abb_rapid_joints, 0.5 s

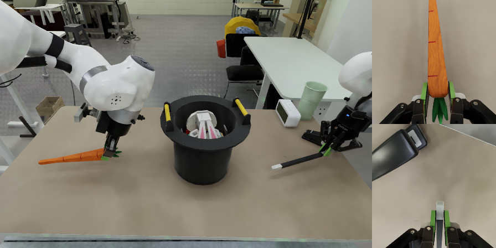R joints -20 -7 5 -141 17 125 49, 425 -476 62, -8 25 -97, -95 -31 0, 11. L joints 11 2 -40 -131 25 113 -139, 418 266 53, -6 45 -89, 99 15 1, 30. Camera -64 7 562, 78 -1 -62, -1 -100 1
T_ROB_R: MoveAbsJ [-20.5,-6.6,5.5,-140.6,16.8,125.1,48.6], vmax, fine, tool0;
T_ROB_R: g_MoveTo 11.3;
T_ROB_L: MoveAbsJ [11.0,2.1,-40.3,-131.3,24.8,113.4,-138.7], vmax, fine, tool0;
T_ROB_L: g_MoveTo 30.4;

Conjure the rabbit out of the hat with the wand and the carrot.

T_ROB_R: MoveAbsJ [-20.4,-9.3,6.8,-142.9,14.5,126.2,53.3], vmax, fine, tool0;
T_ROB_R: g_MoveTo 0.0;
T_ROB_L: MoveAbsJ [11.0,1.2,-40.4,-131.0,24.0,112.5,-137.9], vmax, fine, tool0;
T_ROB_L: g_MoveTo 0.3;
